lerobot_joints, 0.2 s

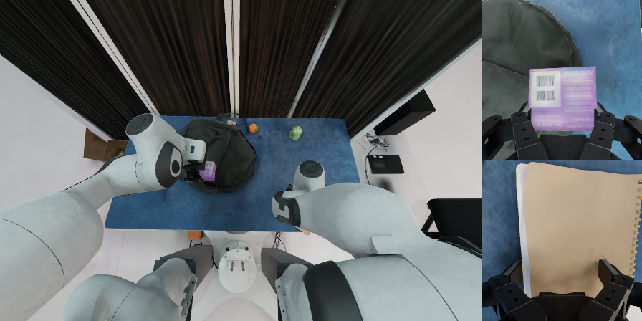R joints 64 14 -58 -162 2 160 -6, 321 -279 18, -15 -21 -97, -55 -79 26, 85. L joints -16 -14 8 -153 -20 139 53, 400 151 180, -1 -26 -97, -100 3 0, 58. Camera 187 1 848, 36 0 -93, 4 -100 1
{"right_j1.pos": 63.6, "right_j2.pos": 13.5, "right_j3.pos": -58.3, "right_j4.pos": -162.2, "right_j5.pos": 1.5, "right_j6.pos": 159.5, "right_j7.pos": -6.2, "right_grip.pos": 100, "left_j1.pos": -15.9, "left_j2.pos": -14.3, "left_j3.pos": 7.7, "left_j4.pos": -152.9, "left_j5.pos": -19.6, "left_j6.pos": 138.7, "left_j7.pos": 53.3, "left_grip.pos": 68}

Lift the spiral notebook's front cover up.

{"right_j1.pos": 64.9, "right_j2.pos": 13.6, "right_j3.pos": -59.3, "right_j4.pos": -161.5, "right_j5.pos": 0.7, "right_j6.pos": 158.5, "right_j7.pos": -5.1, "right_grip.pos": 100, "left_j1.pos": -15.9, "left_j2.pos": -14.3, "left_j3.pos": 7.7, "left_j4.pos": -152.9, "left_j5.pos": -19.6, "left_j6.pos": 138.7, "left_j7.pos": 53.3, "left_grip.pos": 22}
